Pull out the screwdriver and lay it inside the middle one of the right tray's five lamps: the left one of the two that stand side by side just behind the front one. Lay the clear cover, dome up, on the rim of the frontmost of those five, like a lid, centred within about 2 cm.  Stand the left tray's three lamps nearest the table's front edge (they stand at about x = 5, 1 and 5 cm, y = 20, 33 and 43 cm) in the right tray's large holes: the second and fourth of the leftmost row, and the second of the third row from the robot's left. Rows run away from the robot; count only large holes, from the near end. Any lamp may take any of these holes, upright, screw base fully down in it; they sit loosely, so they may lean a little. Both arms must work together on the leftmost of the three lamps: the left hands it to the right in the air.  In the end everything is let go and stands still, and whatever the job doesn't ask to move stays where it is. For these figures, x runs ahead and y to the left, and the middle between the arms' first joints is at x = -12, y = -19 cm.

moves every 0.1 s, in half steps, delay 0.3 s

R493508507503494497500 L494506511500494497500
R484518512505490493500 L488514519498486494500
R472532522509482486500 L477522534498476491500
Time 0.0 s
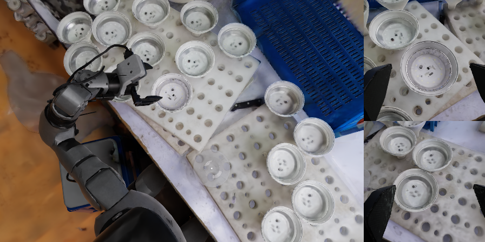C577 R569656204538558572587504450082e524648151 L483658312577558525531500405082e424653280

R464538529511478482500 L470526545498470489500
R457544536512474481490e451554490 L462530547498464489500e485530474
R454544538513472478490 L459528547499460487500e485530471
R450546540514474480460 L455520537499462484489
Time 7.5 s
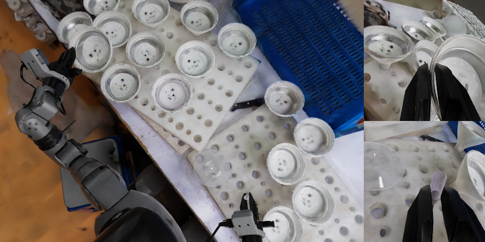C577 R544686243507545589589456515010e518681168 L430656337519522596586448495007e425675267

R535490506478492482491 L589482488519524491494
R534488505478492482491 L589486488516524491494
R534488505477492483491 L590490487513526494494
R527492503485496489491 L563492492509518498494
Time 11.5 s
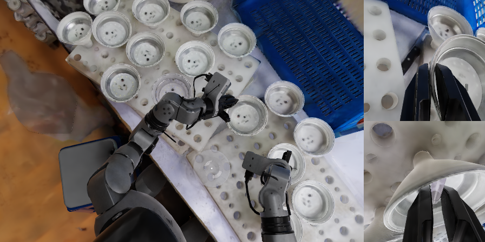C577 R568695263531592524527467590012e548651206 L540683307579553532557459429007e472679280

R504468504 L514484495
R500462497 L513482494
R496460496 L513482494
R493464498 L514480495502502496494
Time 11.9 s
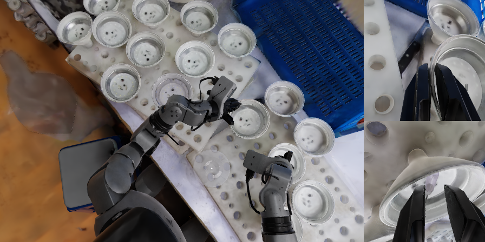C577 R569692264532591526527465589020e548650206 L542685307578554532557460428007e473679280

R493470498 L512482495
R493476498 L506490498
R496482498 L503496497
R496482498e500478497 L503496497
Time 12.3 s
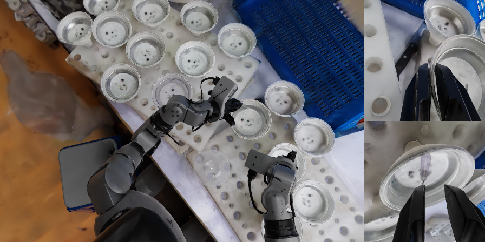C577 R569686263533591526527464589020e549647206 L543684306579553532556460428007e473679280

R496480498e502474496 L503496497
R495484497
R495492497
R499494499
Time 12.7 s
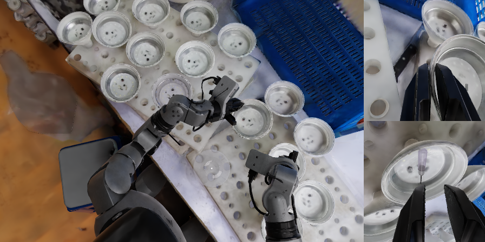C577 R568682263534590527527464589020e549645206 L543683306579552532556460427007e474678280

R499496499
hold
hold
hold
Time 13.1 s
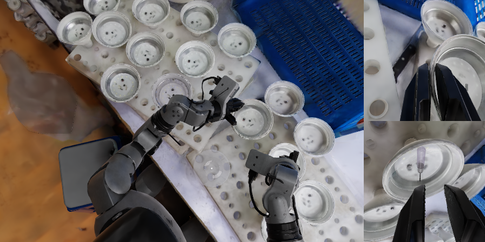C577 R567682263533591527527464589020e549643205 L543683306579553532556460428007e474678280

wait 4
R494498502506496498500 L500506500500504500494
R490498506511490498500 L500510500499508499494
R477498510521482497500 L499520501500506500494
R467498511527478497500 L497530505
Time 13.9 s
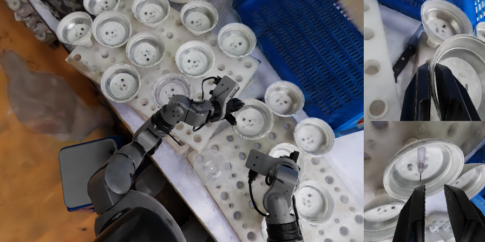C577 R567681263533591527527464589020e549643204 L544683306579552531555459427007e474678280

R454502506531472496500 L500536506
R449502503534470496500 L501536507
R437506495534468499518 L504536504
R427508490534466502518 L504540502
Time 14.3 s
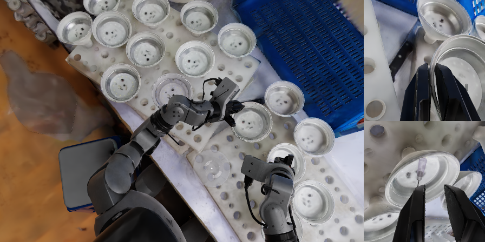C577 R562683263529586542517452586020e550645198 L544687305581552527552459425007e472679280

R420512483532468503510 L500532500
R419516481529468506500 L500516500
R434512486522474504500 L500508500
R436514485521478505500 L499508501
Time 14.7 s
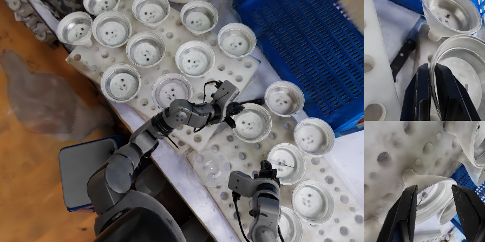C577 R552686259519577561505438578038e549650187 L545692305580552529553459426007e472680279

R430520479521478505500 L497506500
R435524475518480505500 L497504500
R431528476517480507500
R428532476518482508500
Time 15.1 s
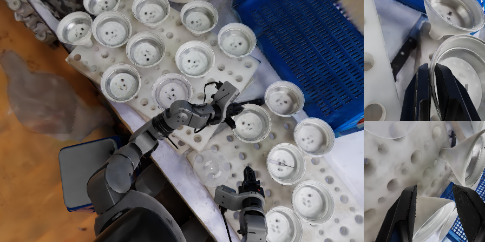C577 R541690255508569572499428569038e546653179 L545693305580552529553459426007e471680279

R432532475516484509500
R432534475518486508500
R429540475519486507500e468542470
R443530481514490506500e472536477
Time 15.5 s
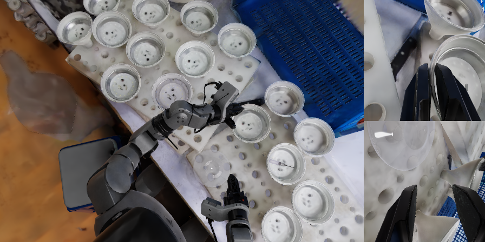C577 R531695251499562579496421562038e543656173 L545693305580552529553459426007e471681279

R450526489515494502500
R452526492517496504500
R450534486515496505500
R458532489514498504500
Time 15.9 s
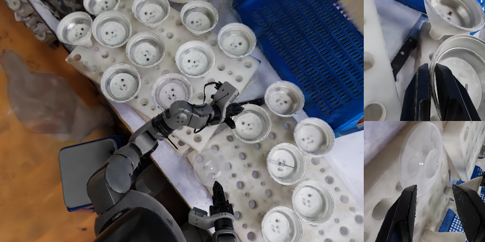C577 R522700248493554584496416554038e538662169 L545693305580552529553459426007e471681278

R461526492514500504500
R466524492512500505500
R472520493508500503500
R472516493507500505500
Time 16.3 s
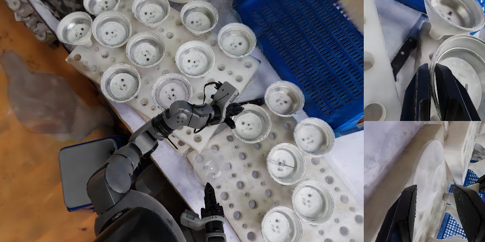C577 R516705248493545589497411545038e535667168 L545693305580552529553459426007e471681278

R472512493505500506500
R472512493505500506500
R471514494505500506500
R471514494507500505500
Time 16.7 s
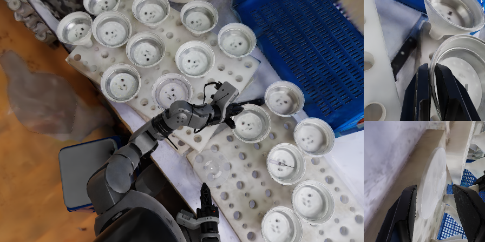C577 R515708248494541591497409540038e532671168 L545693305580552529553459426007e471681278

R475510493504498504500
R479506492502496506500
R479502492501496507500
R479502492498498507500
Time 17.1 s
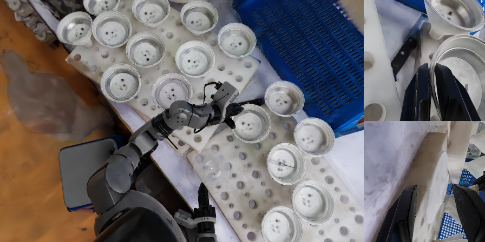C577 R514710248496537593497407537038e530673168 L545693305580552529553459426007e471681278

R479502492498498507500
R479504492498498507500
R482502495500498506500
R486500496
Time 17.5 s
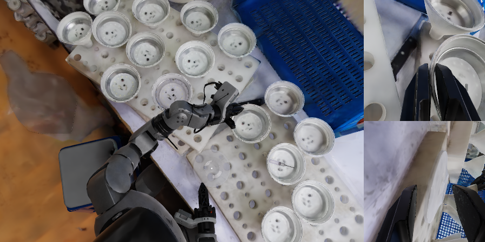C577 R513710248496537593497407537038e530673168 L545693305580552529553459426007e471681278

R492498500
R497498500
hold
hold
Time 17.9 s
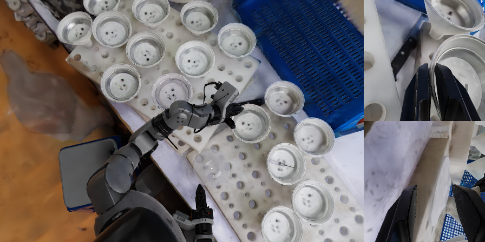C577 R511710247494537593499407537038e529674167 L545693305580552529553459426007e471681278

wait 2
L500500500500500500520
L500500500500500500520
L501498501500500497514
L503494503
L503494503
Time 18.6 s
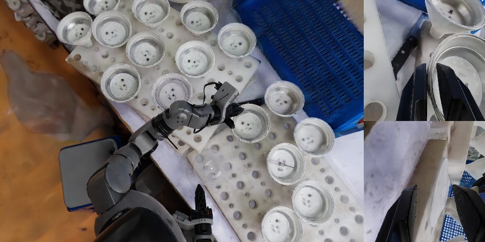C577 R511710247494537593499407537038e529674167 L545693305580553528553460426023e471681278

L501496501
hold
R498506513 L498478507
R497512524 L495456512
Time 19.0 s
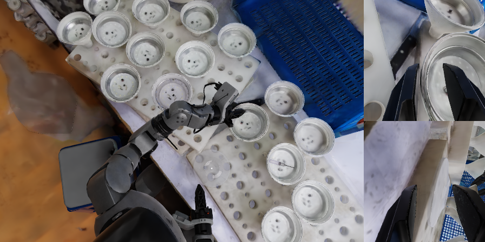C577 R511710247494537593499407537038e529674168 L545693305581552528553458426024e471681279

R498514534 L485436522500496500500
R501514537 L477428526499492499500
R503510527 L482450519499492499500
R504508520 L470462527500486497500
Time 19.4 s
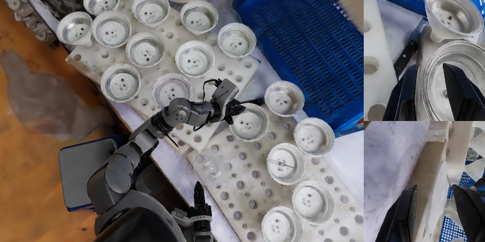C577 R510711251494536593499407536038e529676170 L544687308580552530554460426024e472679280

R506506519 L457466539501480499500
R504502523 L448460547503476497500
R506500516499500501481 L441470548501476499500
R507498507499500501481 L438474547500474497500
